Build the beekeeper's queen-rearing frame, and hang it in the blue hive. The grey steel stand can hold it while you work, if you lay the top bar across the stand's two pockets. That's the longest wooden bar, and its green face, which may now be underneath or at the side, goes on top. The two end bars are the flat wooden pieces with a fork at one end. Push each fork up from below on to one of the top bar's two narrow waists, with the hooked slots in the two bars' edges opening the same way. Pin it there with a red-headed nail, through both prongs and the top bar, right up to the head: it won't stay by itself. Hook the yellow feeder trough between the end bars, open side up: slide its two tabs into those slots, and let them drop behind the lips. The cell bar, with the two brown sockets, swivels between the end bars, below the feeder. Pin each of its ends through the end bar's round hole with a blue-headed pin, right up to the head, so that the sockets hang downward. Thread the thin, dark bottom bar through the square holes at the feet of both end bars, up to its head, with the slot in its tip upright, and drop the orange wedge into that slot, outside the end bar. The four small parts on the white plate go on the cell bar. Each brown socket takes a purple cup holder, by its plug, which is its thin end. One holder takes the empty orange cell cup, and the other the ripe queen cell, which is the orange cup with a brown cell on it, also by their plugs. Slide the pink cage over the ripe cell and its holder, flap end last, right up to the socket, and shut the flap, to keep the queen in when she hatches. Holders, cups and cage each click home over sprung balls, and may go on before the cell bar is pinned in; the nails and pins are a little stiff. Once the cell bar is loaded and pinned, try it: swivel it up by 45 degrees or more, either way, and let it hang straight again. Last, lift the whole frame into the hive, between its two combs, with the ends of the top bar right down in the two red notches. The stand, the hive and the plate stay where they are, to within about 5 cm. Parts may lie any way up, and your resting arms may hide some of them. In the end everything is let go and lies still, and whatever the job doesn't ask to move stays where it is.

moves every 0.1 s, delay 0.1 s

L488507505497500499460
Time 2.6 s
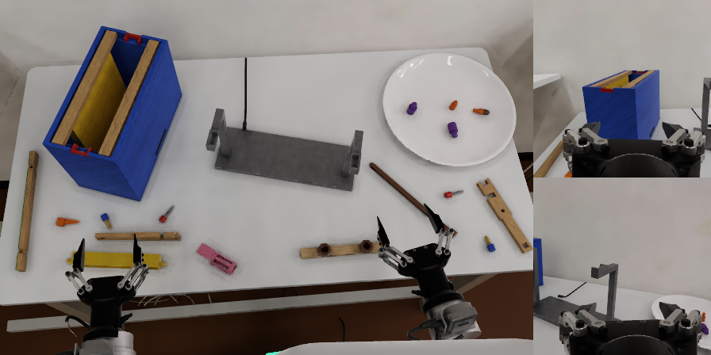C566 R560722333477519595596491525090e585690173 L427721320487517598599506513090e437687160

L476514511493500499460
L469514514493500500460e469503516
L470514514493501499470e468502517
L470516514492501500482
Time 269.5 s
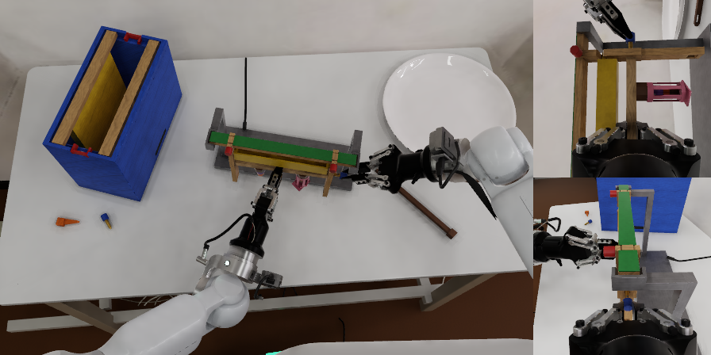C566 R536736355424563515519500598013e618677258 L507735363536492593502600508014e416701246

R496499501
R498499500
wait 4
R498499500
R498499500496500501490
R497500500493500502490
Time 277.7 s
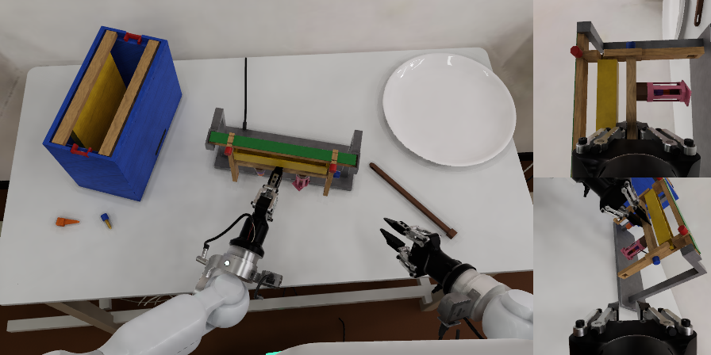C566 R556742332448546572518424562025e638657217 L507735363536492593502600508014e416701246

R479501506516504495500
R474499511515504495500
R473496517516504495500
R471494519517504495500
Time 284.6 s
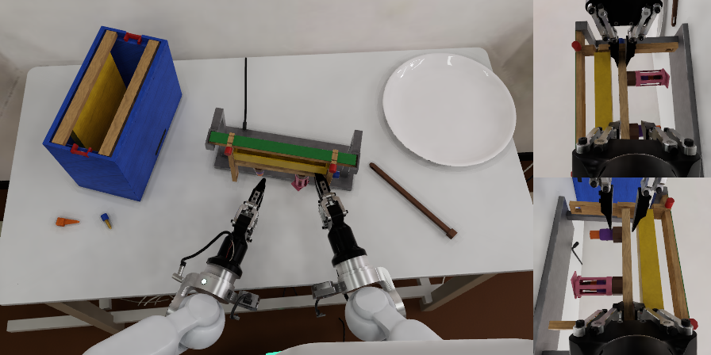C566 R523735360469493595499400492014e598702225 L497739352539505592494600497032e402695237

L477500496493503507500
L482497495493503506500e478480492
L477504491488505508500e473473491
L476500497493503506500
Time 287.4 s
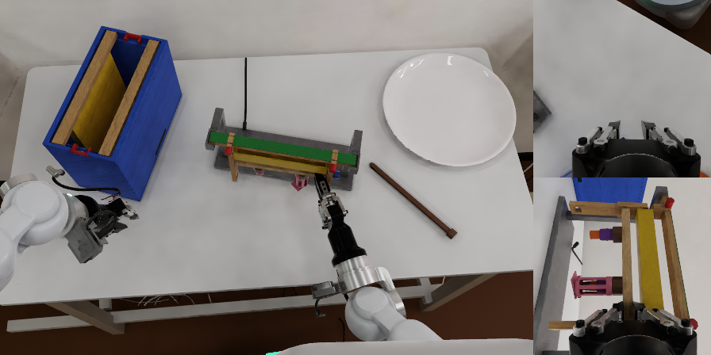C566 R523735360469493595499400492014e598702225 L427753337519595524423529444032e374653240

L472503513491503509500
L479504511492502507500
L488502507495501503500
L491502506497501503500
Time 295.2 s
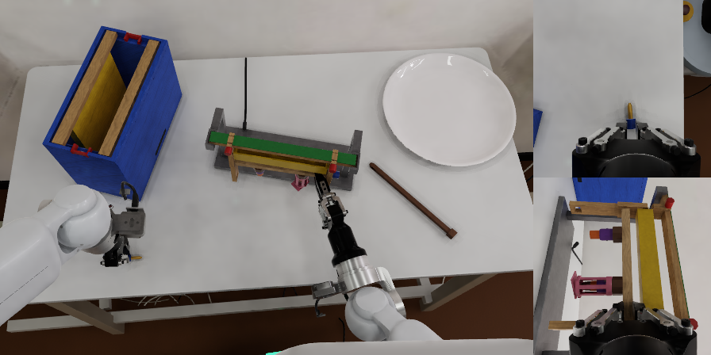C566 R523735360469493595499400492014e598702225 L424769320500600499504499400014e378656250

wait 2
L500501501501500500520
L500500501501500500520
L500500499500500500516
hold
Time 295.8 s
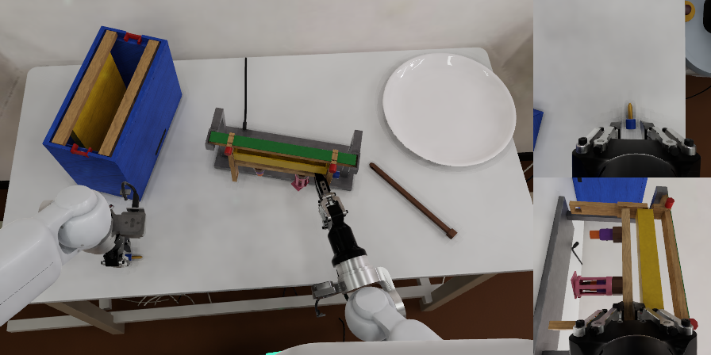C566 R523735360469493595499400492014e598702225 L424769321500600500504500400030e378656250

hold
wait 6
L500486500
L500473500
L501465504501500497500
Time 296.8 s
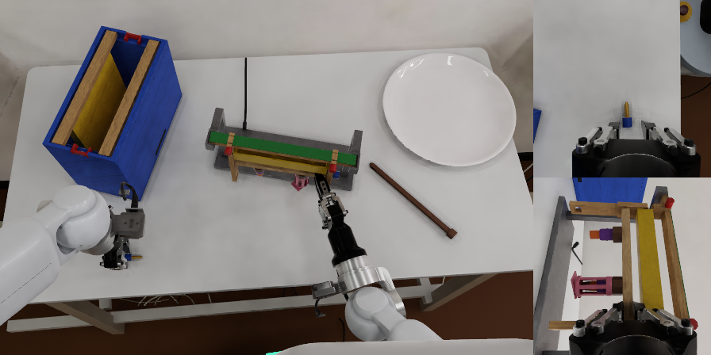C566 R523735360469493595499400492014e598702225 L424766320500600499504499400032e377655249

L501465504501500495500
L497480503501499490500
L497494502501499484500
L491503500501498483500
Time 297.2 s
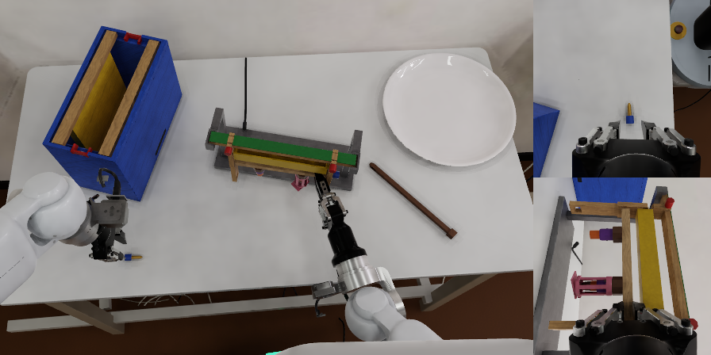C566 R523735360469493595499400492014e598702225 L426756320516599500504500400032e373649243

L489503501501498484500
L490502501500498484500
L490503502500497483500
L489504502501497483500
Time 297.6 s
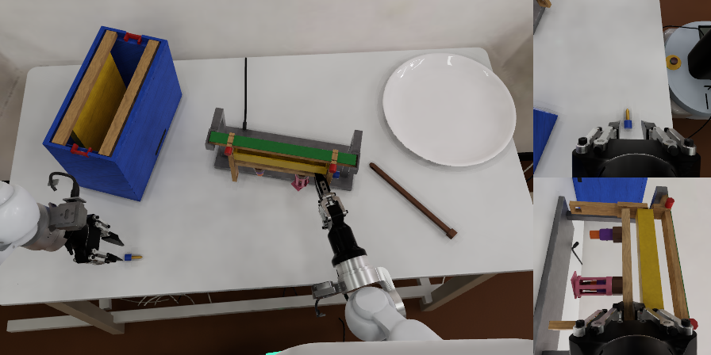C566 R523735360469493595499400492014e598702225 L425756320538592502505500400032e372648238

L488504501501498484500
L488504501500498484500
L489504502500497484500e505518500
L491505501500498491500e504514499
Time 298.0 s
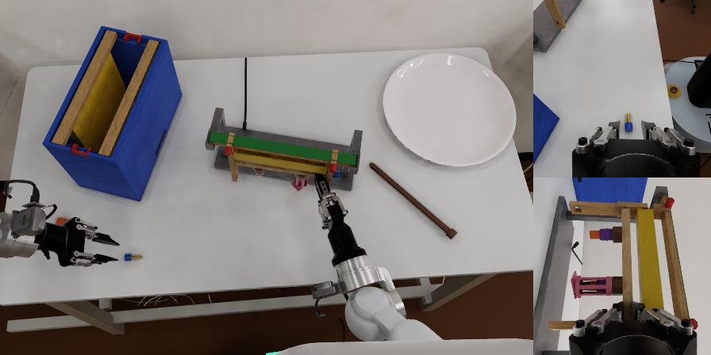C566 R523735360469493595499400492014e598702225 L422756320561579504507500400032e372650237

L494504501
L500499502
L501499502
hold
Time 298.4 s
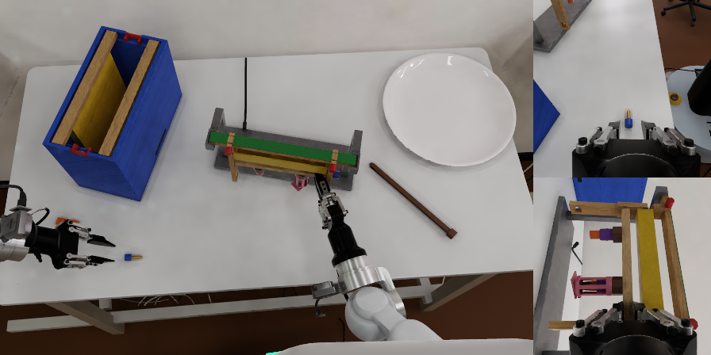C566 R523735360469493595499400492014e598702225 L420757320564576505508500400032e373653237

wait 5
L503511501
L505519501
L504519499
L502516498
L502513499
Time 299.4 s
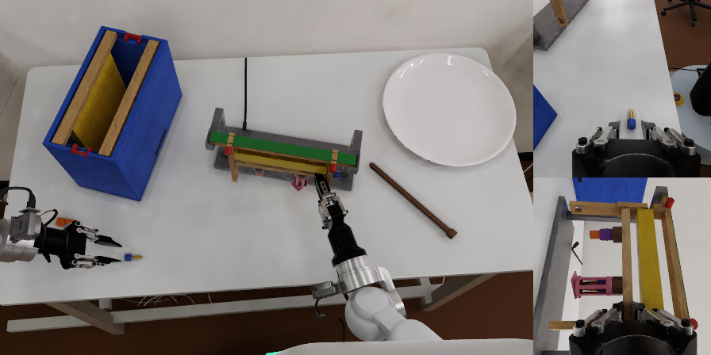C566 R523735360469493595499400492014e598702225 L422762321565576505508500400032e375656239

L504512498
L503511498
L501507499
L502506498
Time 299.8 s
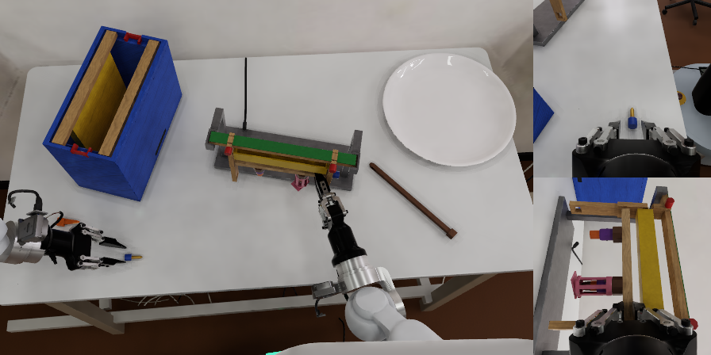C566 R523735360469493595499400492014e598702225 L424766322565576505508500400032e376659240

L503507499
L504508498
L504508498
L501506498
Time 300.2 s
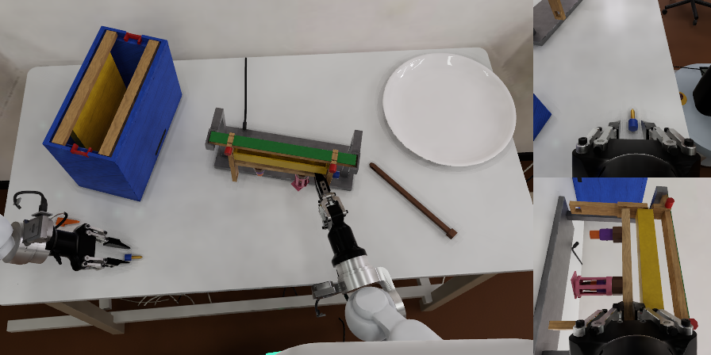C566 R523735360469493595499400492014e598702225 L425768322565576505508500400032e376660240

L500503498
L499502498
L499502498
L499502498
L499502498
L499502499
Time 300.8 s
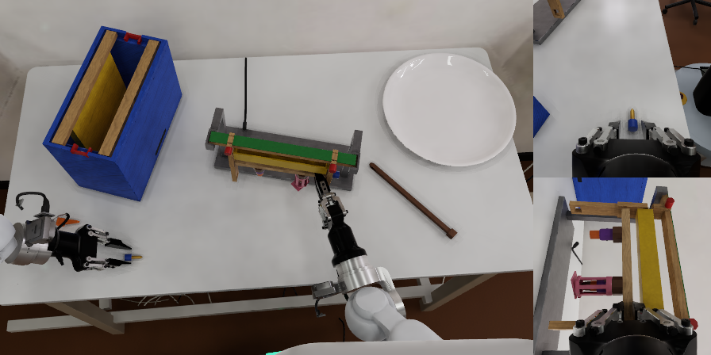C566 R523735360469493595499400492014e598702225 L426769322565576505508500400032e376660241

L499501499
L499500499500500500468
L500500500500500500468
L500500500500500500480
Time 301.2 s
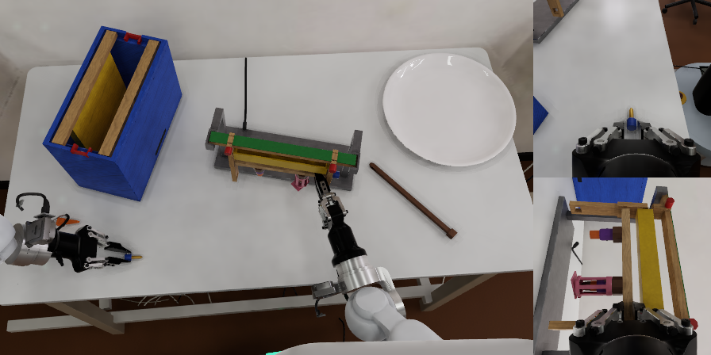C566 R523735360469493595499400492014e598702225 L426769321565576505508500400017e376660240

L500500500500500500488
L500500500500500500488
L500500500500500500488
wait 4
L501484501
L503469502
L515468510502503501490
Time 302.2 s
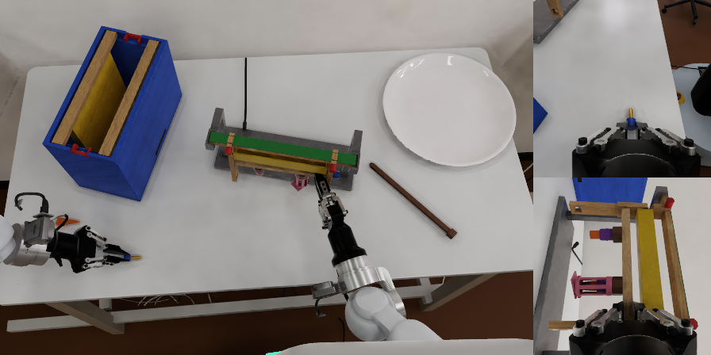C566 R523735360469493595499400492014e598702225 L425766321564577505509499400013e376659240

L528477515503506501490
L535481516502506501490
L521487511501503501490
L521488512502504501490
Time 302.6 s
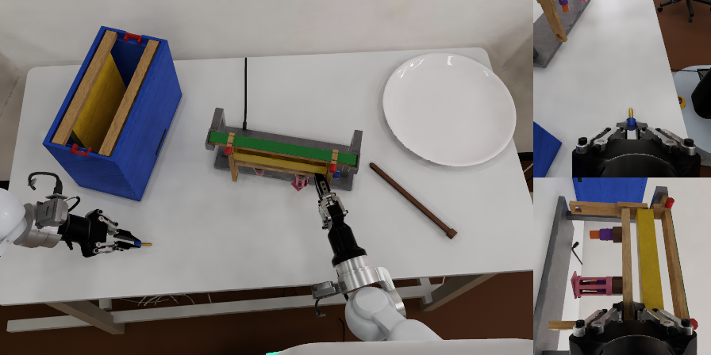C566 R523735360469493595499400492014e598702225 L434757326562578503503501400013e376657242

L525489514502505502490
L536484518503506502490
L524488512502504501490
L523488512502505501490
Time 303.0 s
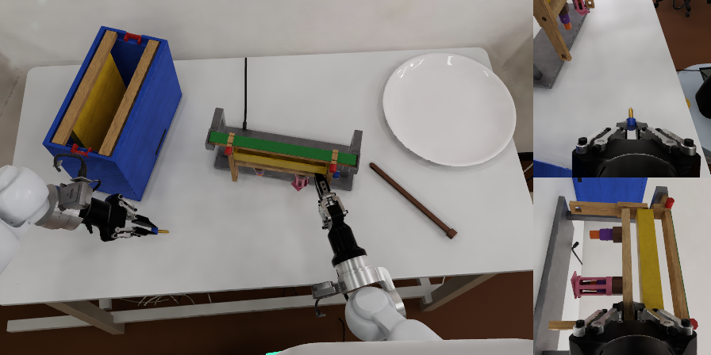C566 R523735360469493595499400492014e598702225 L443753332560580501497504400013e378658247

L525489515501505502490
L534484520502506502490e514511521
L522489512502504501490e509508513
L520488516501503498490
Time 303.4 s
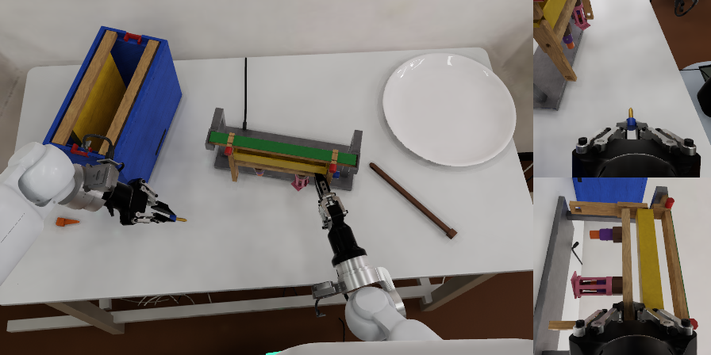C566 R523735360469493595499400492014e598702225 L453749337557582499490505401013e382661254

L520488522499503498490
L526485528500504497490
L515490519500502498490
L510491521498501496490
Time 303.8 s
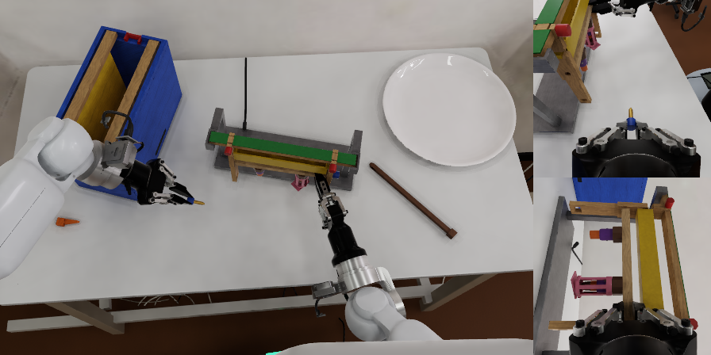C566 R523735360469493595499400492014e598702225 L462744346560580496485506401013e389664264

L512489527496502493490
L514487533497501491490
L507491525498500494490
L503494521497499496490e517492523
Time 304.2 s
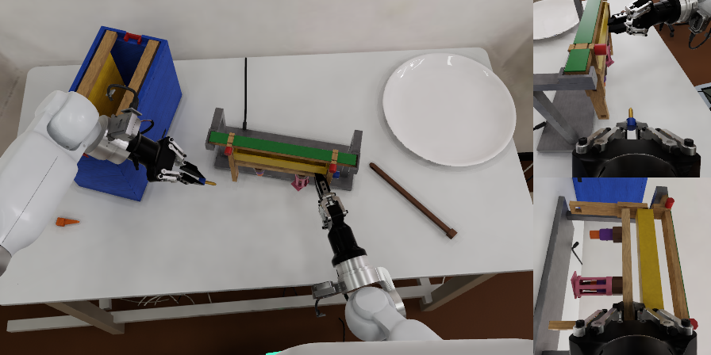C566 R523735360469493595499400492014e598702225 L466740355567574490482503402013e396665273

L505493520497500495490e518489524
L503495518498501496490
L501497514498500497490
L502497512498499498490
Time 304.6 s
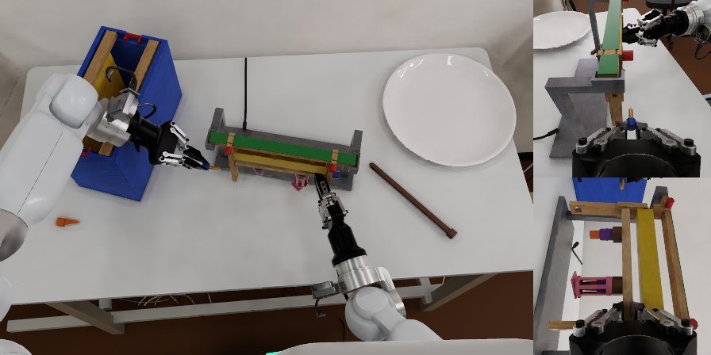C566 R523735360469493595499400492014e598702225 L468738362572568487482500402013e403663282

L503495511499500498490
L503495509499500497490e511491513
L502496509e510490512
L499500508499500500490
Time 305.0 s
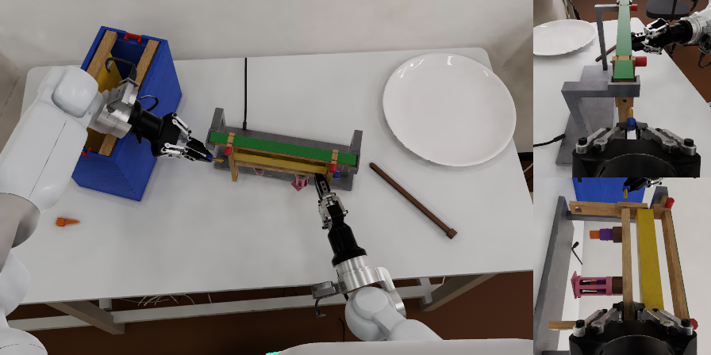C566 R523735360469493595499400492014e598702225 L470737365574566486482500402013e408662286

L502497507499501498490
L502498505
L500498504
L500498502
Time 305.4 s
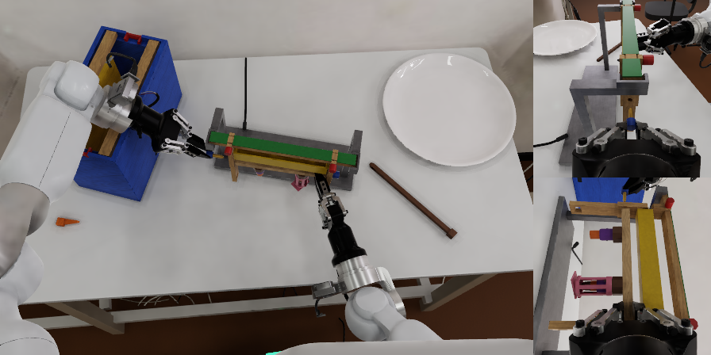C566 R523735360469493595499400492014e598702225 L470737367575565485481499402014e412661289

L501498501
L501498501
L501498501
L501498501
hold
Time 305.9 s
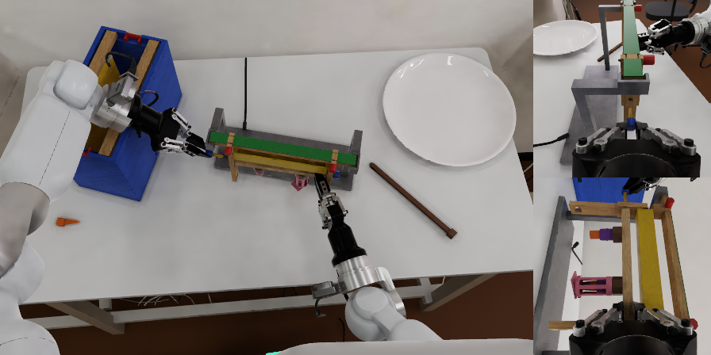C566 R523735360469493595499400492014e598702225 L470736367575565485481499402014e412661289

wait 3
L503500499500499500490
L506500498500498500490
L504501497
R500500501500501500490 L504502496500499500490
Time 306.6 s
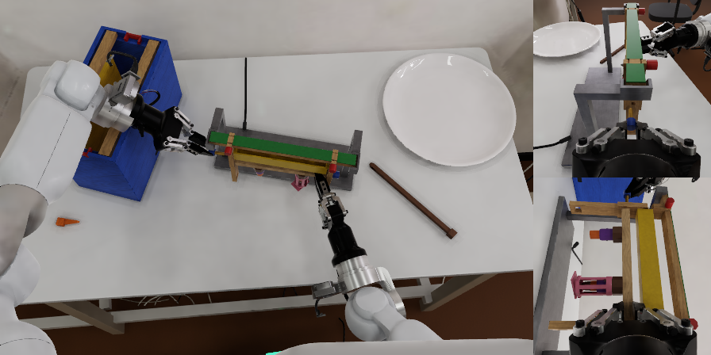C566 R523735360469493595499400492014e598702225 L472735368575564486483499402014e410661289

L505502497500498500490
L504503497e492492499
L502502498e496491501
L497503498
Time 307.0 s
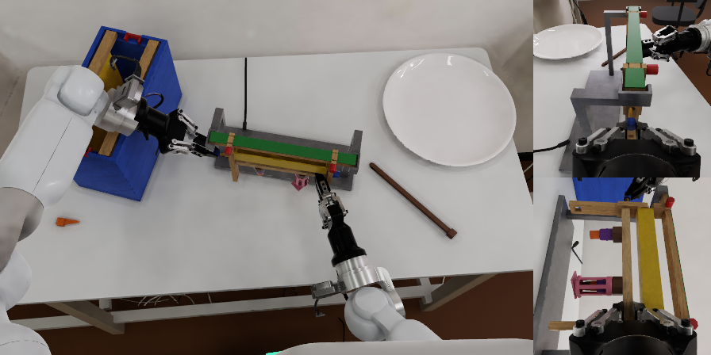C566 R523735360470493595499400492014e598702225 L474736367576563488485499401014e408660288

L498501499
L499501499
hold
hold
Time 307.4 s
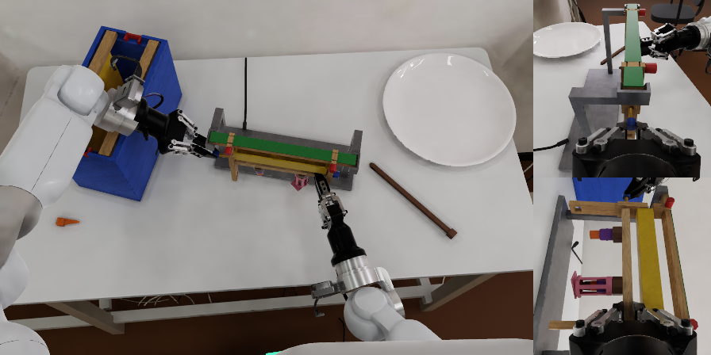C566 R523735360470493595499400492014e598702225 L474736367576564487484499401014e408659288

hold
L502501499
L505501499
L505501499
L505501498
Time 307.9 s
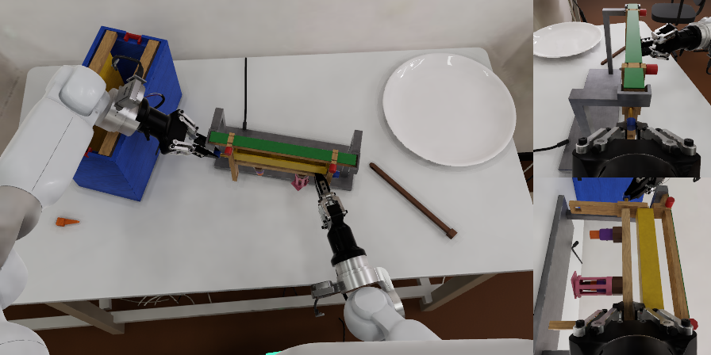C566 R523735360470493595499400492014e598702225 L474736367576564488485499401014e408659288

L507501498e499494502
L507501497e499492503
L505501498
L506501498
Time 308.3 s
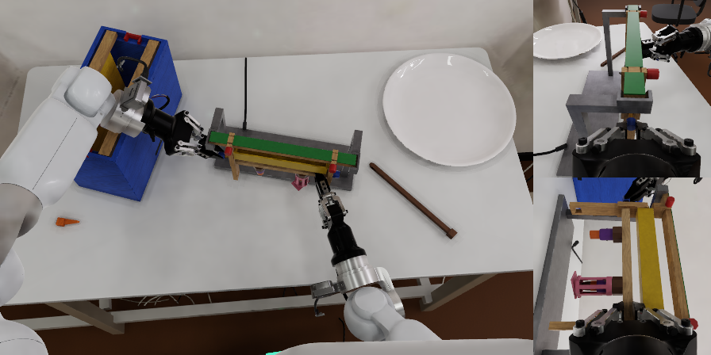C566 R523735360470493595499400492014e598702225 L477736366576564488485499401014e408657288

L506500498
L500500500
L500500500
hold
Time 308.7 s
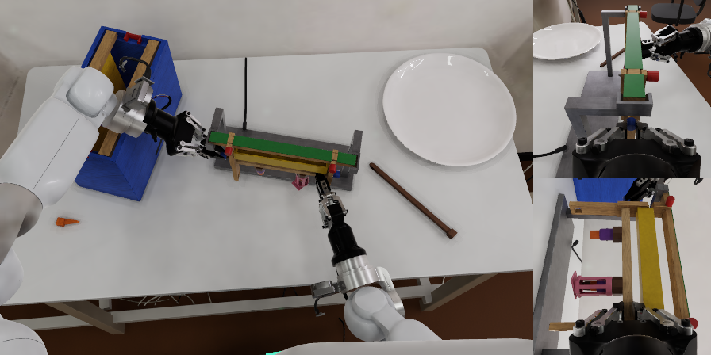C566 R523735360470493595499400492014e598702225 L478736366576564488484499401014e407657288

hold
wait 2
L502500500
L503500500504500499490
L503500499508500499490
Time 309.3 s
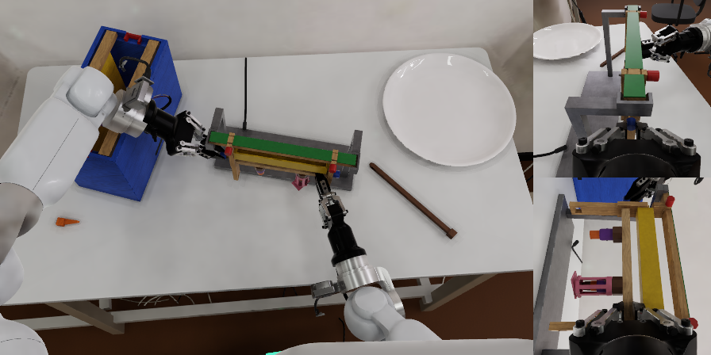C566 R523735360470493595499400492014e598702225 L478736366576564489485500401014e407657288

L503500497509500498490
L504499496509501497490
L504499496501501499490
L504499496493501501490
